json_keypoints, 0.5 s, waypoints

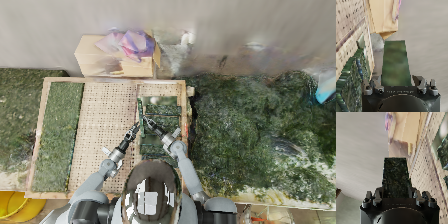R 560 131 252, 62 77 17, 30 -3 -95, 53. L 509 144 236, 83 -49 27, -30 3 95, 73. Camera -104 -26 1269, 57 0 -82, 4 -100 2
{"right": {"points": [485.8, 38.6, 231.0, 548.6, 132.1, 286.2, 570.7, 129.8, 216.8]}, "left": {"points": [409.5, 202.8, 202.9, 494.8, 145.0, 280.0, 522.6, 142.6, 191.3]}}

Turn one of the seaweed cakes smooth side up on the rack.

{"right": {"points": [485.7, 38.7, 231.0, 551.1, 131.9, 278.1, 568.2, 130.1, 224.6]}, "left": {"points": [425.6, 193.0, 207.1, 516.0, 134.3, 266.7, 532.8, 132.7, 213.7]}}
